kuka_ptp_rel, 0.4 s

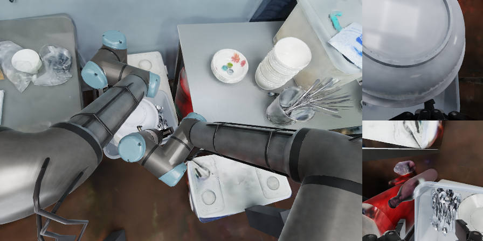R joints 132 -45 97 -144 -117 32, 470 36 -82, 31 -33 -89, -10 92 -38, 74. L joints 60 -37 74 -112 -88 -38, 666 187 -88, -19 16 -97, -12 98 18, 0. Camera 259 88 701, 31 -18 -93, -22 -97 11

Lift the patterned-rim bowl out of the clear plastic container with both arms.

R: PTP_REL {A1 -0.28, A2 -2.61, A3 2.17, A4 0.13, A5 0.09, A6 0.46}
R: GRIP(74.2)
L: PTP_REL {A1 -0.88, A2 -1.42, A3 0.15, A4 1.13, A5 -0.14, A6 -0.38}
